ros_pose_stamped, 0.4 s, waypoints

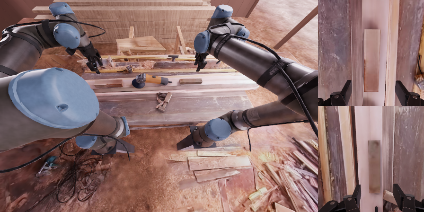R 436 -319 256, 0 0 -100, -100 -1 0, 60. L 437 352 261, 0 -1 -100, 100 0 0, 77. Camera -121 -6 762, 46 -4 -89, -6 -100 2
right_pose: {position: {x: 0.4361, y: -0.3192, z: 0.2560}, orientation: {x: -0.709, y: 0.705, z: 0.002, w: 0.001}}
right_gripper: {position: 0.0600}
left_pose: {position: {x: 0.4368, y: 0.3525, z: 0.2614}, orientation: {x: 0.708, y: 0.706, z: -0.002, w: 0.001}}
left_gripper: {position: 0.0765}

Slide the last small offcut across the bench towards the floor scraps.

finished: true
